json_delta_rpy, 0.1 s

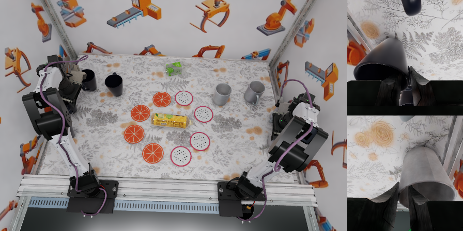R 231 -475 72, 15 1 -99, -11 -99 -3, 15. L 374 465 76, 17 2 -99, -28 -96 -7, 15. Camera -168 -2 953, 49 -2 -87, 2 -100 3

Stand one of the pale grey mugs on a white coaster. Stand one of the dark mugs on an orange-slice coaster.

{"right": {"grip": 0.13}, "left": {"position": {"x": 0.4, "y": 0.2, "z": 0.0}, "grip": 0.13}}
